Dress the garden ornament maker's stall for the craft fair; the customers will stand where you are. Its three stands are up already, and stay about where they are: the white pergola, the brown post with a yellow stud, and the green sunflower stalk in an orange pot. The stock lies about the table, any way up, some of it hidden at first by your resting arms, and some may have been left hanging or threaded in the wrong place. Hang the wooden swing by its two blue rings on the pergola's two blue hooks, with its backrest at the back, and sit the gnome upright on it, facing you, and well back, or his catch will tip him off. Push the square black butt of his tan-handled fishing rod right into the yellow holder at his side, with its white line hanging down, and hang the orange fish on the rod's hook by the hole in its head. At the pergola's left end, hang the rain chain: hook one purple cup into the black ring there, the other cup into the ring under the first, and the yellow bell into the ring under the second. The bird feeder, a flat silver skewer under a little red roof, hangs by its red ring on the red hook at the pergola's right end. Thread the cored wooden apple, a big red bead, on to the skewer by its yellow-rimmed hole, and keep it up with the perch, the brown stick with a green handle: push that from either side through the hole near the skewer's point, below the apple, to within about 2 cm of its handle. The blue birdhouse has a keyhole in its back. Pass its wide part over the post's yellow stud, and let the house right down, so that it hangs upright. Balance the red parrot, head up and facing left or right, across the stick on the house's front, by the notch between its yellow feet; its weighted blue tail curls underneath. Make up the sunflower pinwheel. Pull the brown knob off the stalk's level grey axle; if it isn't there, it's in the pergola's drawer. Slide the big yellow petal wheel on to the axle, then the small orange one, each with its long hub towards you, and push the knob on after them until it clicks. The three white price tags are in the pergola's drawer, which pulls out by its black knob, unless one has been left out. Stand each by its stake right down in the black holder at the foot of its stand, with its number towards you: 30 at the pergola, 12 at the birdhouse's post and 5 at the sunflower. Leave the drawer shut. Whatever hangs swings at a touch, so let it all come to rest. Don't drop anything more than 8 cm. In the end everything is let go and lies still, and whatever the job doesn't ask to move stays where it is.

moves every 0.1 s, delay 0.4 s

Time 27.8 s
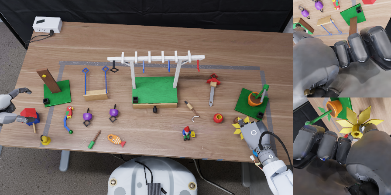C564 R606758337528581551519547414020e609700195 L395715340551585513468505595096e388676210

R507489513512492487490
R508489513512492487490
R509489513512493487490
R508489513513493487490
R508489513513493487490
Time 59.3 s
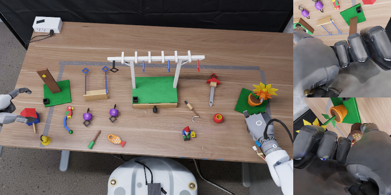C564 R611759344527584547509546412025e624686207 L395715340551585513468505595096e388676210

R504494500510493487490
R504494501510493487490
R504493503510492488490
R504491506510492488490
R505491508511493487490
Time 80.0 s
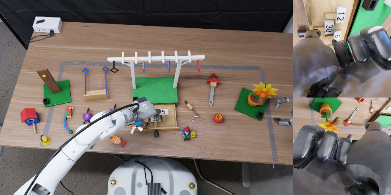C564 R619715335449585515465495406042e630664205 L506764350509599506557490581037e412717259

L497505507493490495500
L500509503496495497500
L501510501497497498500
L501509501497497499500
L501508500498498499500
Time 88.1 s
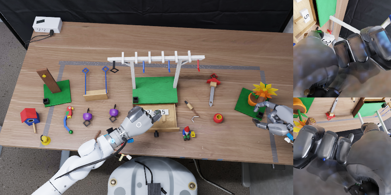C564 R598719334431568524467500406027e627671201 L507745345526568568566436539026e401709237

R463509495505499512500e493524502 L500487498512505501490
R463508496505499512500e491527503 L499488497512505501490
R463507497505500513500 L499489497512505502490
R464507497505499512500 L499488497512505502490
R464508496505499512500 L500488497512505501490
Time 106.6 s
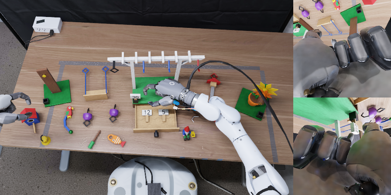C564 R503755369436576493537523410031e597715273 L396715340551585513468505595033e385657211

R501502493512489490500
R501502493512489490500
R499501492513488490500
R499501492513488490500
R499501492512488490500
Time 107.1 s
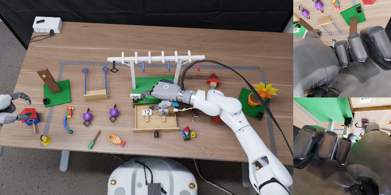C564 R504757365455589500562531428031e599710279 L396715340551585513468505595033e385657211

R499501492512488490500
R498501492513488490500
R498501491513487490500
R498501490512487490500
R499501491512488490500
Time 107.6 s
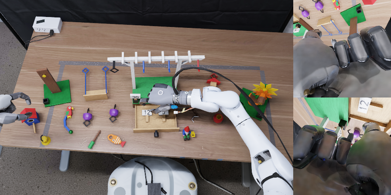C564 R504759361470595510579531447031e600707283 L396715340551585513468505595033e385657211

R499501491513488491500
R498502490512488491500
R498502490512488490500e503491507
R498502491512487490500e503490508
R499502492513487490500
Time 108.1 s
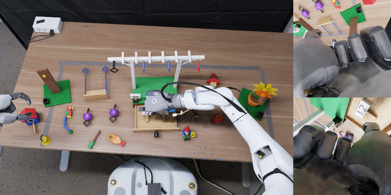C564 R504761357485595526593523471031e601704286 L396715340551585513468505595033e385657211

R499503492513488490500
R498506494508491493500
R498508496504495496500
R498508499502498498500
R498507498502498499500
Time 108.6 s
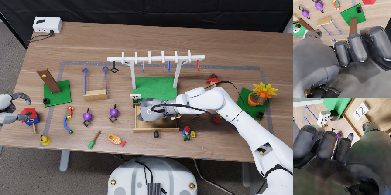C564 R504763353495590543599508494031e602701288 L396715340551585513468505595033e385657211

R498507498
R498508498501498499500
R499509498501498498500
R499505498
R499501499
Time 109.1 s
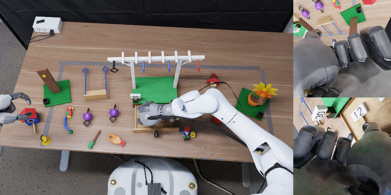C564 R503767352497587549600502502031e601701289 L396715340551585513468505595033e385657211

hold
hold
hold
R499503500500500500490
R498506501500500500490
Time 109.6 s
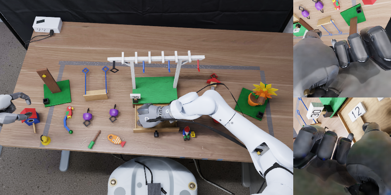C564 R503769352498587550600500503031e601701289 L396715340551585513468505595033e385657211

R497507501
R497508500
R498508501
R498508500499501500500
R498506499
R499506500
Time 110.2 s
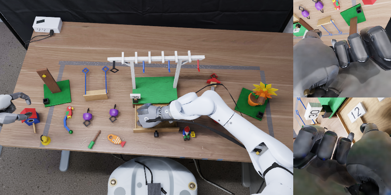C564 R503771352498587550600500503022e600701289 L396715340551585513468505595033e385657211

R499507501
R499508501
R499508500
R499508501
R499508501
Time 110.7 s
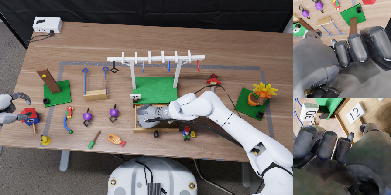C564 R503774353499587550600500503022e599702290 L396715340551585513468505595033e385657211

R499508501
R499506500
R499505500
R499504500
R499505500
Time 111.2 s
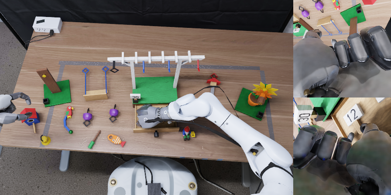C564 R502778354499587549600500503022e598703290 L396715340551585513468505595033e385657211

R499505500
R499504500
R499504500
R499503500
hold
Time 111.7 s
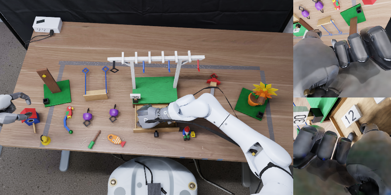C564 R502780355499587550600500503022e597703290 L396715340551585513468505595033e385657211

hold
hold
R499501500500500500478
R499501499500500500478
R500500500500500500493
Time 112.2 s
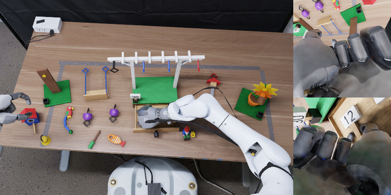C564 R502781355499587549600500502022e597703290 L396715340551585513468505595033e385657211

R500500500500500500493
R500500500500500500493
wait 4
R501485499 L500500499500500500492
R501470498 L500500499500500500492
R501459501
R501470505
R501479499496504504493
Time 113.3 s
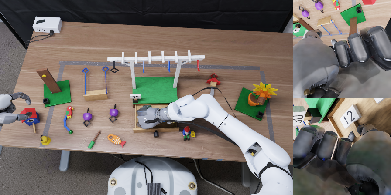C564 R502780354499587549600500503010e597703290 L396715340551585513468505595031e385657211

R502482490489508508493
R502485488486510510493
R503489488486511510493
R503491488486511510493
R503490488486511510493
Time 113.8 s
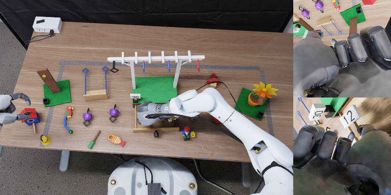C564 R501766351495590542600506498010e600702289 L395715340551585513468505595027e385657211

R502489490486511509493
R502488490486510509493
R502488491486510510493e511500488
R503488492486510510493
R503488492485510509493
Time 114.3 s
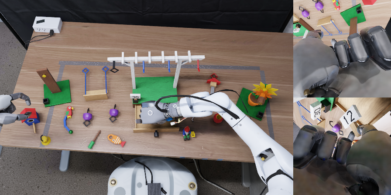C564 R501760344483596521595522476010e604704283 L396715340551585513468505595027e385657211

R501486492485509509493
R502486495486509509493
R502486495485509509493
R503487496485509509493
R503487496485509510493
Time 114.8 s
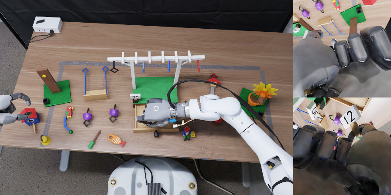C564 R500752339466594501584531455010e608705277 L396715340551585513468505595027e385657211

R503488496485509510493
R502488496485508510493
R502488497484507510493
R503488498484507509493
R504491499485508509493
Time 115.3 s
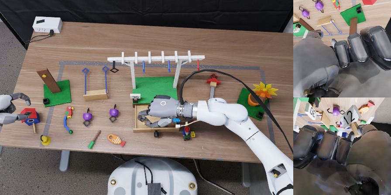C564 R500744338449585486570531436010e611706271 L396715340551585513468505595027e385657211

R503490498485507510493
R503490497484506510493
R503492499484506510493
R504494499484506510493
R503495499485506510493
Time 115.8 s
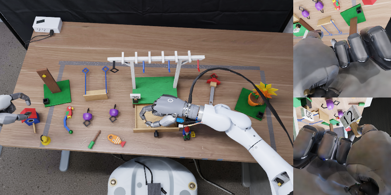C564 R500737337432568473556524420010e613707265 L396715340551585513468505595027e385657211

R503498499490504506493
R502498499490504506493
R502494500487504509493
R502497499490503506493
R502499499490503506493
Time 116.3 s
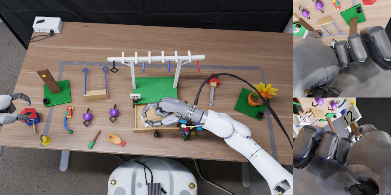C564 R501733336417544466543511410010e613709260 L396715340551585513468505595027e385657211

R502496499487504510493
R501499499491503507493
R500503498496501502493
hold
hold
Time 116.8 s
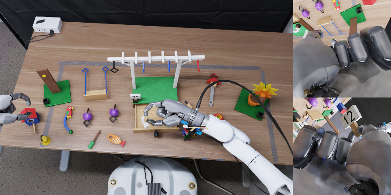C564 R503729337410524465536499407010e613710257 L396715340551585513468505595027e385657211

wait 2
R501497501494502505493
R503496501487504509493
R502498499484505511493
R501499498484504512493
R501500498484504512493
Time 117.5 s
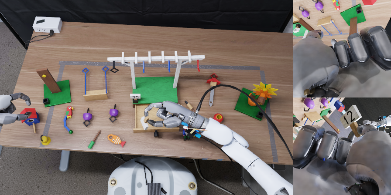C564 R503729337408518465535495406010e612711254 L396715340551585513468505595027e385657211

R502501499484504512493
R502501499485504512493
R501500499485503512493
R501501498485503512493
R501501498485503513493
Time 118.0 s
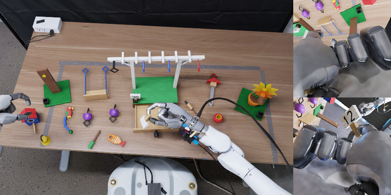C564 R504727337405491471530478407010e611714249 L396715340551585513468505595027e385657211

R501502498485503513493
R501502498485503513493
R501502498487502512493 L515500500504503498500
R500502498489501510493 L530500499507507496500
R500502499490502509493 L538501498508508495500
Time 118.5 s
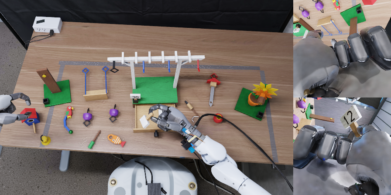C564 R506727338409460485532461414010e608717243 L396715340551585513468505595027e385657210

R500501499491502509493 L537501499508508495500
R500501499490502510493 L538500499509508495500
R501501499490501510493 L538501500509508495500
R501501499491501510493 L539500500509508494500
R501501499491501510493 L539500500508508494500e501519504
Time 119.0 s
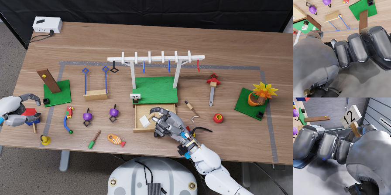C564 R507728338418444497536452420010e605719239 L406715339556581515477497597027e385659210

R500501499491502510493 L539500500508508495500e501520505
R500501499491502510493 L539498501509508495500
R501501499491501510493 L539498500509508494500
R501501500491501510493 L540499500509508494500
R501501500491501510493 L538501500509508495500
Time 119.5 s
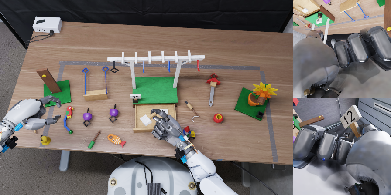C564 R508728339429430509543447427010e602721235 L425715337565573518490485598027e386665211

R501501500491501510493 L538500501509508495500
R501501499492501510493 L537500501508508495500
R501501499492501511493 L538500501508508495500
R501501500492501511493 L538500501509508495500e500520520
R501501500492501510493 L538500500509508494500e501522521
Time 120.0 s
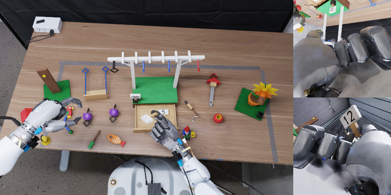C564 R510729339445420524552444435010e598723230 L445715336575563520502468595027e386673217

R502501500492501511493 L538498501509508494500
R502502500492502511493 L538498502509509495500
R502502501492502511493 L538498502509509495500
R502501501492501512493 L537500503509509495500
R502501501492501512493 L536500503509508495500
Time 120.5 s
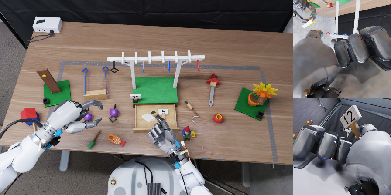C564 R511730339461415537561447442010e595724227 L464715335583553517511454588027e386681226

R502501501493501510493 L529499504508507495500e512530521
R501500501496501506493 L524500505505503497500e511526512
L519502507
L516502504
L514502503
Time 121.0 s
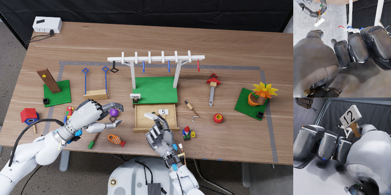C564 R512731340478415548570452447010e592725224 L480716333589545512518442580027e387689237

L511502502
L509502502
L508502502
L508501502
L507501502
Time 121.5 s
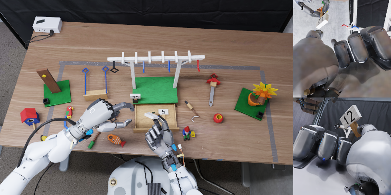C564 R512731340481415550571453448010e591725223 L489718334590543512518440578027e391697240

L507501502
L504501502
L502499501
hold
hold
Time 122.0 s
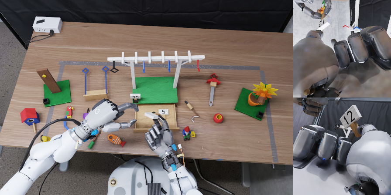C564 R512731340481415550571453447010e591725223 L492719335590543512518440578027e393699240

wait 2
L507503503
L514507504501501500500
L518508504
L517507505501500499500
L510504504
L508504503
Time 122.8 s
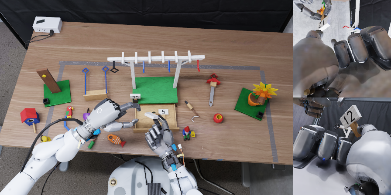C564 R512731340481415550571453447010e591725223 L494720335590543512519439577027e394701241

L509504503
L510505502
L509504502
L507504502
L507504502
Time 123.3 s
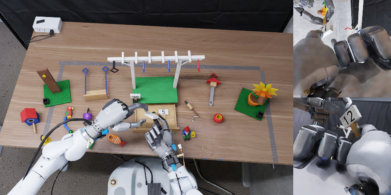C564 R512731340481415550571453447010e591725223 L501723336590542512519438576027e398706243

L507504502
L507504502
L505503502
L502502501
hold
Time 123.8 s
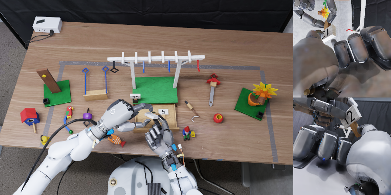C564 R512731340481415550571453447010e591725223 L505724337590542512518438576027e400709244

hold
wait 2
L499501501500500500473
L500501500500500500473
L500500500500500500494
L500500500500500500494
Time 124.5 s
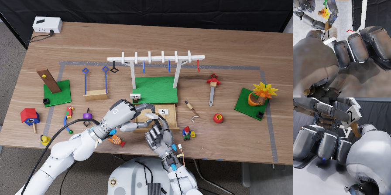C564 R512731340481415550571453447010e591725223 L506725337590542512518438576027e401710244

L500500500500500500494
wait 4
R500500500500500499515
R500500500500500499515
R500500500501500500511
hold
hold
hold
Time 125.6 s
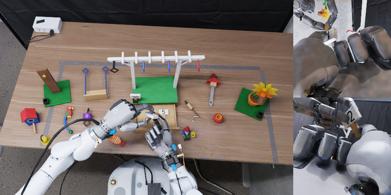C564 R512731340481415550571453447019e591725223 L506725337590542512518438576008e401710244

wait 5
R503512492 L485504501
R507525485 L471509501499499501494
R508535482 L461512504498497502494
R506526488 L472510504498498502494
R509516492499500497500 L474510501498499502494
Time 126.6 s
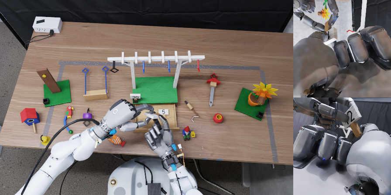C564 R513732339481414548571454446020e590726222 L505725337590541511519438576008e401709244

R516510493501499495500 L469510501498499501494
R521511493502499494500 L461511503498498502494
R515508495501500496500 L473509502
R512504498502500493500 L473508502499498502494
R512499499504499490500 L469509501
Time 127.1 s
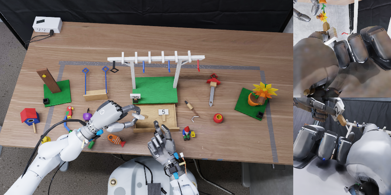C564 R517742333478415548570452447020e591725221 L490730338589544512518440578008e397705244

R516498501504499488500 L462512502498498502494
R511499501502499492500 L474509503498498502494
R512498500503499492500 L474507505498498502494
R515496500504499490500 L469509504498498502494
R520495502504499488500 L462511507498497503494
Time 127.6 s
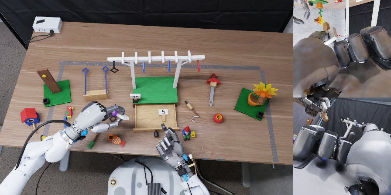C564 R523744332465417544564445446020e598721221 L475735339588546513518443580008e393700245

R514496501503499492500 L474506505498497502494
R513496501503499492500 L474506507497497502494
R515496501503499490500 L469508508496496503494
R520494502504499488500 L463511510495495505494
R514495501503499492500 L475506507497497504494
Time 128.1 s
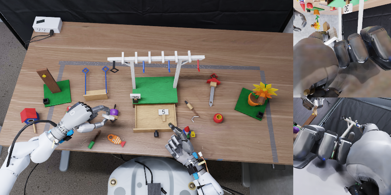C564 R529742332452421539556438444020e607715221 L462738342585550515516446583008e391697246

R514496501503499492500 L475507507497497504494
R515496501504499489500 L470507509496496504494
R520495502505499487500 L463509511495495504494
R513495501503499492500 L475506507497497503494
R513496501502499492500 L475507508497497503494
